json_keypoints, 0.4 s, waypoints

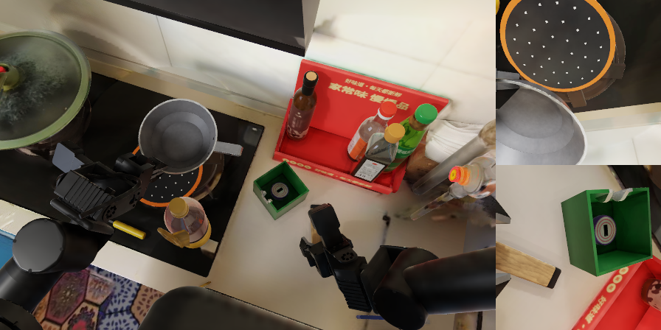R 353 -75 44, 44 30 -85, 68 -73 9, 50. L 356 299 171, 62 -10 -78, 76 -18 63, 4. Camera 148 22 886, 36 13 -93, 34 -94 0
{"right": {"points": [300.4, -111.5, 145.8, 329.6, -49.7, 41.1, 376.8, -100.6, 47.5]}, "left": {"points": [281.0, 311.0, 264.3, 364.7, 296.8, 178.7, 346.6, 301.0, 163.6]}}

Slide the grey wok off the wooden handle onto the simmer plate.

{"right": {"points": [319.2, -123.0, 154.2, 316.7, -71.4, 40.4, 384.2, -81.7, 55.7]}, "left": {"points": [288.1, 301.4, 237.5, 356.1, 310.1, 138.5, 338.9, 308.1, 128.6]}}
